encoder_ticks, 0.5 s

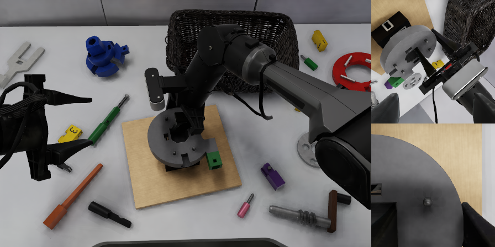R joints 37 126 -103 20 65 -74, 349 23 88, -9 36 -93, 97 22 0, 46. L joints 0 60 -41 -57 50 -42, 258 160 235, 49 -63 -61, 77 -1 63, 56. Camera -9 9 698, 50 -1 -87, -1 -100 1
2463,3482,877,2281,2787,1211,46,2042,2735,1581,1400,2614,1569,56

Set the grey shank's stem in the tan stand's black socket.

2465,3497,881,2279,2774,1206,0,2042,2735,1581,1400,2614,1569,58
